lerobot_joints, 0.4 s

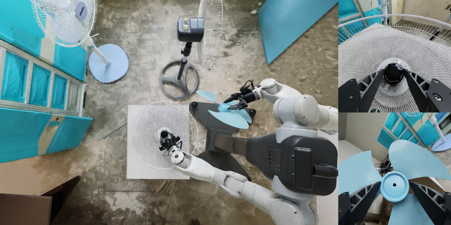R joints -155 -96 125 -117 48 22 59, 149 -254 172, 88 41 -25, 7 -61 -79, 74. L joints 65 -94 -72 -58 28 29 -44, 521 -46 34, 38 -55 -74, -82 -57 -1, 47. Camera 493 -101 1231, 1 -9 -100, -100 -6 0
{"right_j1.pos": -155.2, "right_j2.pos": -95.9, "right_j3.pos": 125.4, "right_j4.pos": -116.5, "right_j5.pos": 47.6, "right_j6.pos": 22.1, "right_j7.pos": 59.0, "right_grip.pos": 90, "left_j1.pos": 65.0, "left_j2.pos": -93.7, "left_j3.pos": -71.9, "left_j4.pos": -57.6, "left_j5.pos": 28.5, "left_j6.pos": 28.5, "left_j7.pos": -43.6, "left_grip.pos": 57}

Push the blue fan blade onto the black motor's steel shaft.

{"right_j1.pos": -156.2, "right_j2.pos": -98.8, "right_j3.pos": 130.0, "right_j4.pos": -98.0, "right_j5.pos": 58.5, "right_j6.pos": 21.1, "right_j7.pos": 68.6, "right_grip.pos": 68, "left_j1.pos": 64.7, "left_j2.pos": -93.8, "left_j3.pos": -72.1, "left_j4.pos": -56.3, "left_j5.pos": 28.1, "left_j6.pos": 27.5, "left_j7.pos": -43.5, "left_grip.pos": 75}
